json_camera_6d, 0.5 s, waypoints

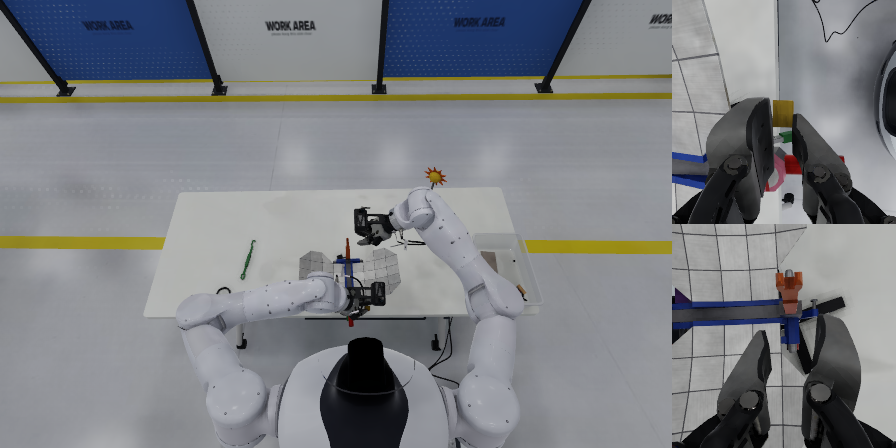R 78 48 1188, -68 41 60, -2 -84 55, 28. L 92 266 1170, 57 34 75, 1 91 -41, 11. Camera 1335, -3 -55 -84
{"right": {"position": [0.078, 0.048, 1.188], "rotation": [-0.729, -0.366, -0.578, -0.015, -0.836, 0.548], "gripper": 0.028}, "left": {"position": [0.092, 0.266, 1.170], "rotation": [0.823, -0.242, -0.514, 0.009, 0.910, -0.414], "gripper": 0.011}}

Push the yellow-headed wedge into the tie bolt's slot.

{"right": {"position": [0.077, 0.047, 1.187], "rotation": [-0.729, -0.361, -0.581, -0.016, -0.840, 0.542], "gripper": 0.029}, "left": {"position": [0.071, 0.230, 1.179], "rotation": [0.762, -0.405, -0.505, 0.094, 0.841, -0.532], "gripper": 0.000}}
